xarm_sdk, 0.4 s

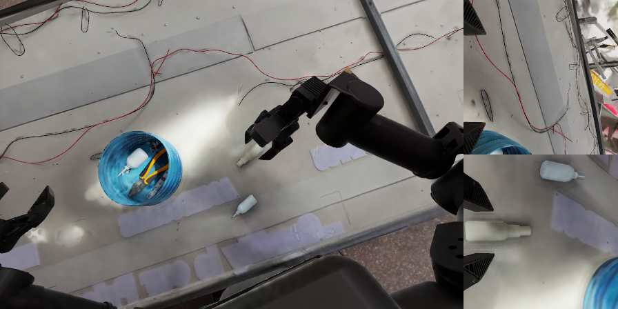R 302 -116 33, -18 43 -88, 92 38 0, 56. L 371 442 156, 74 -30 -60, -37 -93 1, 103. Camera 206 -7 755, 14 -5 -99, -30 -95 0
right.set_servo_cartesian([301.7, -116.1, 33.0, 179.9, -27.9, 112.5])
right.set_gripper_position(459)
left.set_servo_cartesian([370.5, 441.7, 155.6, 179.2, -53.4, -21.2])
left.set_gripper_position(850)

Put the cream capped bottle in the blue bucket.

right.set_servo_cartesian([297.0, -109.2, 19.2, 180.3, -28.0, 112.3])
right.set_gripper_position(122)
